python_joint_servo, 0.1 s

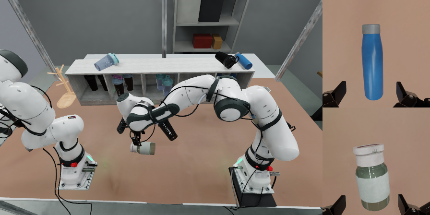R joints 81 41 -2 -80 2 111 -2, 112 139 131, -3 -18 -98, 99 -15 -1, 89. L joints 28 -11 40 -159 -2 153 -77, 174 879 120, 14 -1 -99, 55 83 7, 87. Camera -441 -3 967, 71 2 -70, 2 -100 -1
right.servo_j([1.417, 0.716, -0.032, -1.404, 0.029, 1.929, -0.027])
right.gripper.move(0.089)
left.servo_j([0.490, -0.190, 0.695, -2.779, -0.034, 2.672, -1.336])
left.gripper.move(0.087)

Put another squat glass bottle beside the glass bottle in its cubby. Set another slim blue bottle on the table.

right.servo_j([1.424, 0.774, -0.029, -1.322, 0.011, 1.879, -0.069])
left.servo_j([0.533, -0.129, 0.633, -2.727, 0.105, 2.621, -1.519])
left.gripper.move(0.088)
